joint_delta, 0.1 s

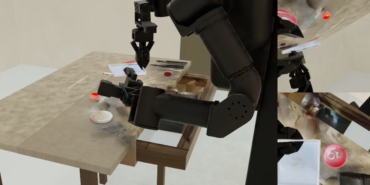R joints -88 -31 94 -112 6 25 85, 392 -25 120, 0 0 -100, 57 83 0, 5. L joints 34 0 21 -128 75 49 -21, 351 134 118, 80 -60 -2, -18 -26 95, 51. Camera -451 999 542, 60 -71 -38, -76 -65 1

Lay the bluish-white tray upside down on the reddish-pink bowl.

R500500499501501500500495 L515496465514563487549499
